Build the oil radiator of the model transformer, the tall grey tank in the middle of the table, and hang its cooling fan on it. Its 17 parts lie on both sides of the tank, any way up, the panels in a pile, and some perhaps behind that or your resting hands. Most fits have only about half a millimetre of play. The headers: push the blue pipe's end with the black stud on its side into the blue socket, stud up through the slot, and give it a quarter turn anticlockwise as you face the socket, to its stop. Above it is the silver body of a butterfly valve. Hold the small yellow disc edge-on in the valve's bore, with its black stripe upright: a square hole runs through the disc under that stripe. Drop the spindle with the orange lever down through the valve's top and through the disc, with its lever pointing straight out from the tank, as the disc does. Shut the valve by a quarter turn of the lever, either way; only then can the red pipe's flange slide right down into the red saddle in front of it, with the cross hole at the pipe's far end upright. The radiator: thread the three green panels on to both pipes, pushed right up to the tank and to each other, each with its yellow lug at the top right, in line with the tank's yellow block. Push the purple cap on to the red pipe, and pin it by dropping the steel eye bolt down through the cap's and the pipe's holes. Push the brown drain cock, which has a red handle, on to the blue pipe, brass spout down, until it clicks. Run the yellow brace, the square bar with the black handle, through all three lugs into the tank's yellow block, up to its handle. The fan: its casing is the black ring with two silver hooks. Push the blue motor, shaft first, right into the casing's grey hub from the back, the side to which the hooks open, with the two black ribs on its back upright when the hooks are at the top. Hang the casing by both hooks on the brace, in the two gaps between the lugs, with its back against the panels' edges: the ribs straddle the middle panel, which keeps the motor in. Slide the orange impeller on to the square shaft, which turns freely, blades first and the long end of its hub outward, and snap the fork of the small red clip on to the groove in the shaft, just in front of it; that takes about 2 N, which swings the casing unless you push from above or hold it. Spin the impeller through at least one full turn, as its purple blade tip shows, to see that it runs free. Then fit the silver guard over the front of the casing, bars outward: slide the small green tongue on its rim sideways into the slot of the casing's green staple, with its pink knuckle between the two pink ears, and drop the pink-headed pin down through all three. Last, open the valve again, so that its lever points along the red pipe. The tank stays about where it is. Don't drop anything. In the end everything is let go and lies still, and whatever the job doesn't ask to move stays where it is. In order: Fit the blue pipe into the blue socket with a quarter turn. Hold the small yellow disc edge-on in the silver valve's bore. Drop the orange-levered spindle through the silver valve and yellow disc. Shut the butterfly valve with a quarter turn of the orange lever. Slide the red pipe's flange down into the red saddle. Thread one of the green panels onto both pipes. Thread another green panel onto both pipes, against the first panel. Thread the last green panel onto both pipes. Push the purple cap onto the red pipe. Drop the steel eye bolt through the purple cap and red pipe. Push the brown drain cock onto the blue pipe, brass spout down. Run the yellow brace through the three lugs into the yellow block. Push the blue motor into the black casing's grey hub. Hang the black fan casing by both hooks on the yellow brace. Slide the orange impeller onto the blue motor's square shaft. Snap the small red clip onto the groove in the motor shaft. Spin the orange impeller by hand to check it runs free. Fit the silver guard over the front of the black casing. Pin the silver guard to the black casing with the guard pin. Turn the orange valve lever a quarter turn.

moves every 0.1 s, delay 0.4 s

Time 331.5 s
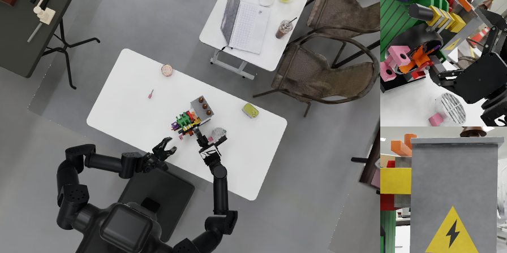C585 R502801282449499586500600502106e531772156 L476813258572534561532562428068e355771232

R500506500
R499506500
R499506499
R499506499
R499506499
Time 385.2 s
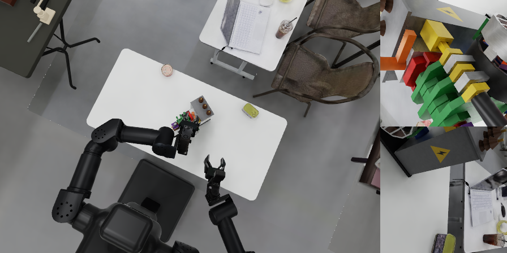C585 R533798238515553583597508477071e549744112 L501779291518571568403500525039e406739258

hold
hold
L501503502
L502506505500501500500
L502508508
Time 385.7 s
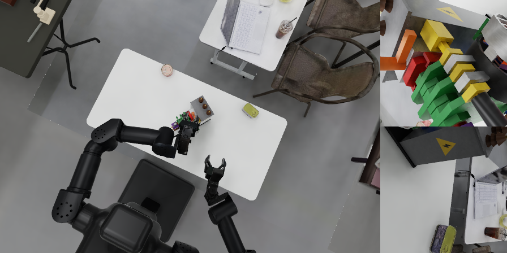C585 R534798238520555581597500476071e550744114 L501780292518571568403501525039e406739258

L502509508501501501500
L502506505
L502505503
L502505504
L502506504
L501505503e502495501
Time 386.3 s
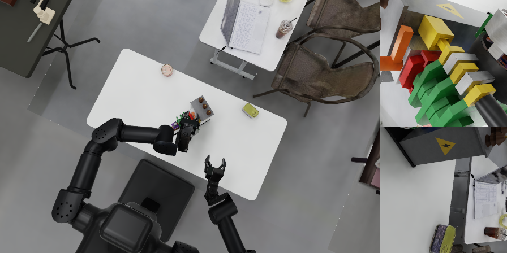C585 R535798238520555581597500476071e550744114 L502782295519571568403501526039e406739258

L501505503e502495501
L502504505
L501503504
L501501501500500500468
L501500500500500500468
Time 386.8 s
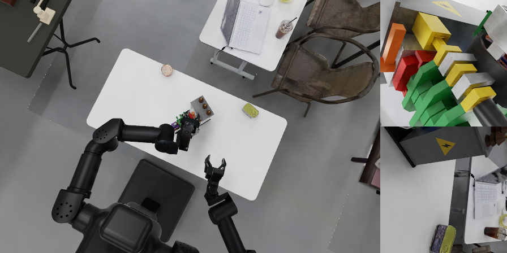C585 R535798238520555581597500476071e550744114 L503785296519571568404500527039e407738258

L501500499500500500479
L500500500500500500492
L500500499500500500492
L500500499500500500492
hold
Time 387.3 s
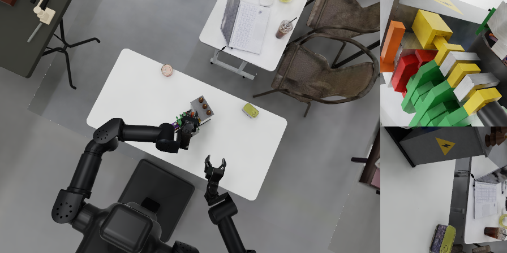C585 R535797238520555581597500476071e550744114 L503786298519571568404500526016e407738258

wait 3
L501500500500504500490
L501500500500508500490
L501500500500514500490
L501500499500518500490
L501500500500518500490
L501500499500518500490
L501500499500519500490
L500500499500519500490
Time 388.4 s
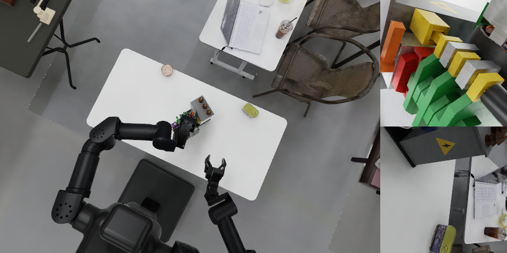C585 R535797238520555581597500476071e550744114 L503786298526570566407500537016e404736259

L500500499500518500490
L500500499500518500490
L500500499500518500490
L500500499500518500490
L500500499500518501490
